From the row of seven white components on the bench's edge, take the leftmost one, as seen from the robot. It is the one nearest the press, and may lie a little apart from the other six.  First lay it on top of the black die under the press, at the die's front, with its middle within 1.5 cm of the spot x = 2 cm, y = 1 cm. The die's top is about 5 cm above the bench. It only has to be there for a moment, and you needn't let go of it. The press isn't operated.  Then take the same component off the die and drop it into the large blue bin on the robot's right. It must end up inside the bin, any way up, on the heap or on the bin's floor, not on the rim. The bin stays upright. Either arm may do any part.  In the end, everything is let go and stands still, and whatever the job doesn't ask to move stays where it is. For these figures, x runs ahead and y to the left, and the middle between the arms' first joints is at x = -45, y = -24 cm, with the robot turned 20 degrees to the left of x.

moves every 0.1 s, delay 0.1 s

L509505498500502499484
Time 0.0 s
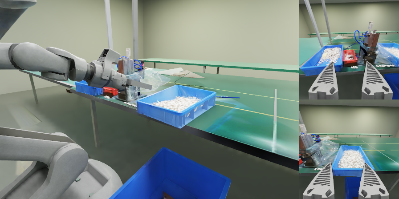C518 R491538424562534571576500434119e368493315 L391542507563535569574501432119e282491387

L519510496500505498483
L528514494501508498474
L532515493502509498484
L530513494502508498494
L531513494502508498484
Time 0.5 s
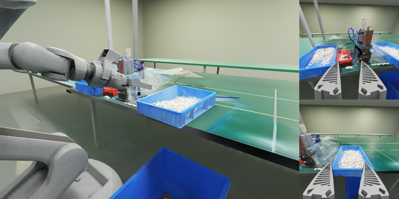C518 R491538424562534571576500434119e368493315 L403549504571533562566499424083e283499394

L533514493502508498483
L530514494502508498493
L530514495502508498484
L532515494502508498483
L530513494502507498493
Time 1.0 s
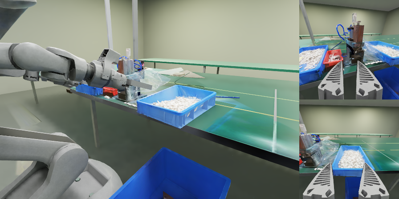C518 R491538424562534571576500434119e368493315 L418558501580529552555499416046e285511403

L530513495502507498484
L532515494502507499483
L530514495502506499493
L530513495501506498500
L532515495501507498500
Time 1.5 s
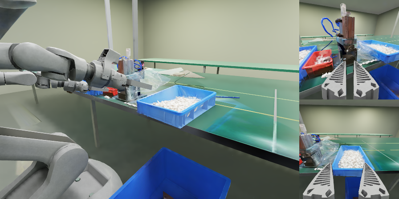C518 R491538424562534571576500434119e368493315 L435567497587526542544499410028e292522414

L530514496501506499500
L529514496501505499500
L530515495501505499500
L528514496501505499500
L517506498501503499500
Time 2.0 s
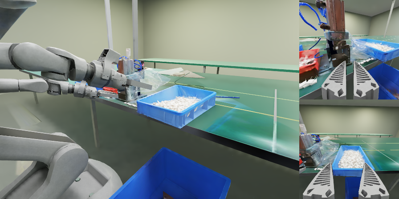C518 R491538424562534571576500434119e368493315 L448574495590525535537499407028e299528421

L514505499501502499500
L515507497
L515507498501502500500
L512504499
L509503499
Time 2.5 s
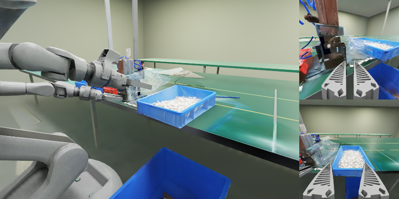C518 R491538424562534571576500434119e368493315 L454578494591525533534500406028e304532425

L508503499500501499500
L506502500
L506501499
L507501498
L507502499500501500500
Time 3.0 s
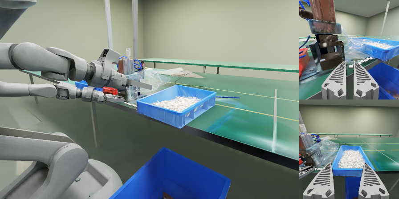C518 R491538424562534571576500434119e368493315 L457580493592524532533499406028e306533426

L505501500
L503501499
L501501498
hold
hold
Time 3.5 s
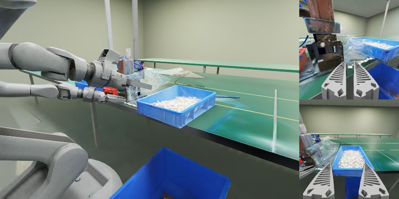C518 R491538424562534571576500434119e368493315 L458580493592524532533500405028e307534427

hold
L501503499501499500500
L502505499500498500500
L501503501
L500503502500498500500
L500504502
L501503501
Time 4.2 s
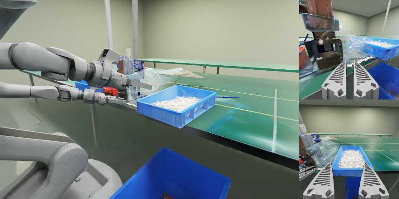C518 R491538424562534571576500434119e368493315 L458582493591525533535500406028e308534426

L500502501
L500501502
L500501502
L500501502
L500501502
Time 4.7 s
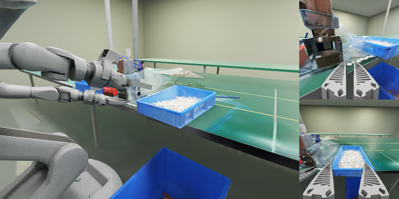C518 R491538424562534571576500434119e368493315 L458584493591525533534500406028e309534426

L500501502
L500502502
L500500500
hold
hold
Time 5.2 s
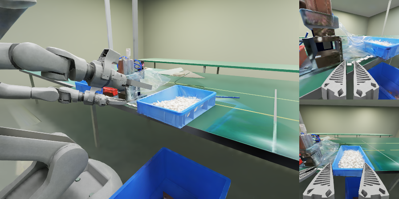C518 R491538424562534571576500434119e368493315 L459584493591524533535500406029e309534426

hold
L500499501
L500498501
hold
hold
hold
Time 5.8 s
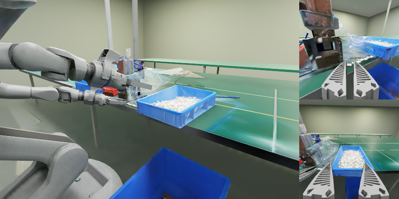C518 R491538424562534571576500434119e368493315 L459583493591524534535500406029e309534426

hold
L500500501
L501500503
L501500503500501500495
L501499501500501500495
L500500500500500500494
L500500499500500500494
L500500500500500500494
L500500500500500500494
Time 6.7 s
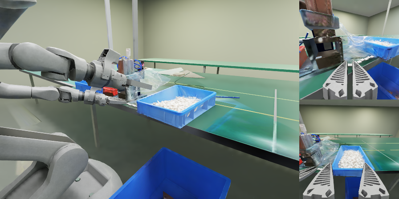C518 R491538424562534571576500434119e368493315 L459583493591524534535500406017e309534427

L500500500500500499494
L500500500500500499495
L500500500500500500495
L500500500500500500495
L497493500500499500507
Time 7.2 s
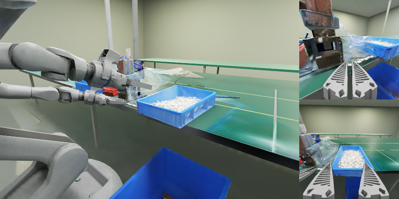C518 R491538424562534571576500434119e368493315 L459583493591524534535500406015e309534425

L493486500500498500500
L486479505500492500500
L481475510500487500500
L481475514499484500500
L481478519499483500500
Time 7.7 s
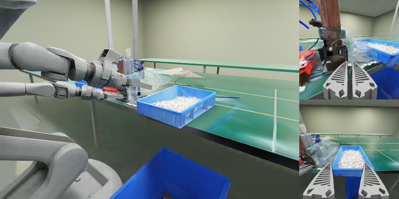C518 R491538424562534571576500434119e368493315 L452572497585524548549500413015e307532418

L488487519499488500500
L495496516500493500500
L498499514500496501500
L499499511500497501500
L499498510
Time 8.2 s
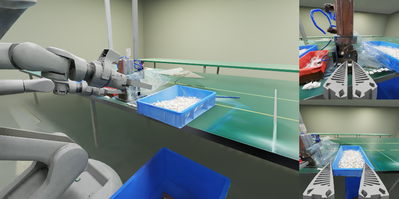C518 R491538424562534571576500434119e368493315 L449569504577525558560500420015e310532412

L499498509501498500500
L499498508
L499499507500498500500
L499499507
L499500506500498500500
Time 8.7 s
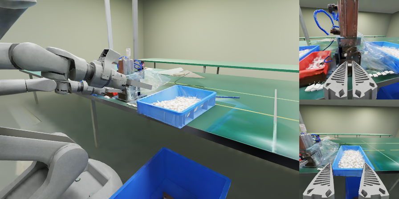C518 R491538424562534571576500434119e368493315 L449568508576524560562500422015e312532412

L499500504
L499500502
hold
hold
L502501502
L503502504
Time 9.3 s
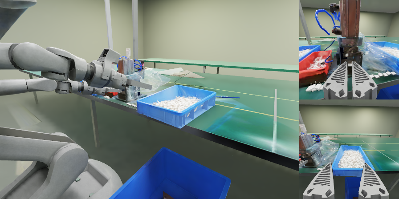C518 R491538424562534571576500434119e368493315 L449569509575524561563500423015e313533412

L504502504
L504502504
L504502505
L502502504
L500502502
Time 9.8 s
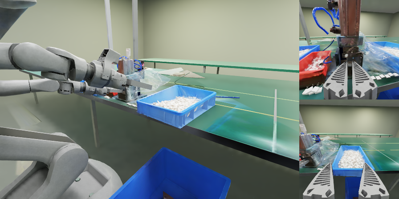C518 R491538424562534571576500434119e368493315 L451569510575524561563500422015e314534414

L500503502
L500503502
L500501502
L500502501
L500503501
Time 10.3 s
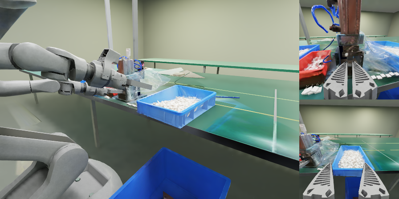C518 R491538424562534571576500434119e368493315 L451571511575524561563500422015e315534414

L500500500
hold
hold
hold
hold
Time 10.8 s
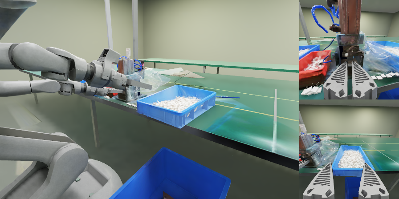C518 R491538424562534571576500434119e368493315 L451571511575524561563500423015e314533414

L494496494
L489492487500501500500
L492485474499505502500
L498481463498509504500
L508483464497510505500
L516487469497510505500
